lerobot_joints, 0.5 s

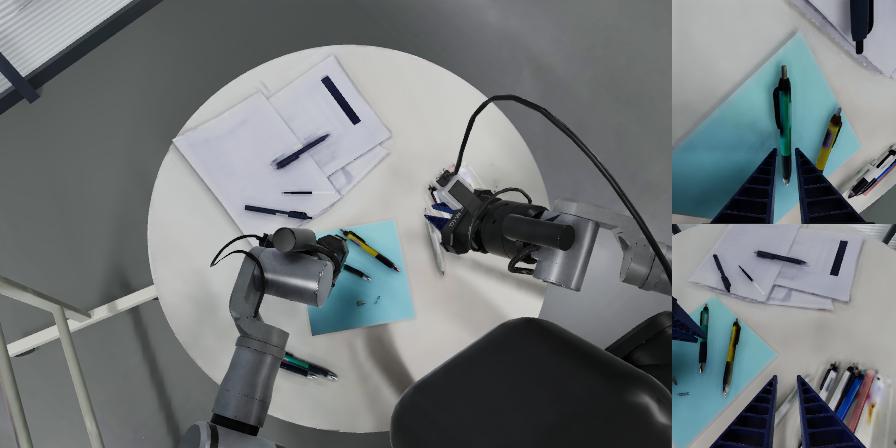R joints 11 -60 16 -127 -27 39 -65, 352 -266 106, 68 25 -69, 34 -94 0, 21. L joints -49 10 -43 -67 45 68 14, 380 -84 21, 11 -37 -92, 47 -80 38, 21. Camera 167 65 1108, 25 -17 -95, -56 -83 0
{"right_j1.pos": 10.7, "right_j2.pos": -60.0, "right_j3.pos": 16.4, "right_j4.pos": -127.3, "right_j5.pos": -27.4, "right_j6.pos": 39.1, "right_j7.pos": -64.8, "right_grip.pos": 21, "left_j1.pos": -49.1, "left_j2.pos": 10.2, "left_j3.pos": -43.4, "left_j4.pos": -67.3, "left_j5.pos": 45.2, "left_j6.pos": 68.1, "left_j7.pos": 13.7, "left_grip.pos": 20}

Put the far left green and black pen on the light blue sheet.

{"right_j1.pos": 10.7, "right_j2.pos": -60.0, "right_j3.pos": 16.4, "right_j4.pos": -127.3, "right_j5.pos": -27.4, "right_j6.pos": 39.1, "right_j7.pos": -64.8, "right_grip.pos": 21, "left_j1.pos": -55.2, "left_j2.pos": 16.0, "left_j3.pos": -47.7, "left_j4.pos": -78.7, "left_j5.pos": 47.0, "left_j6.pos": 80.8, "left_j7.pos": 1.3, "left_grip.pos": 21}
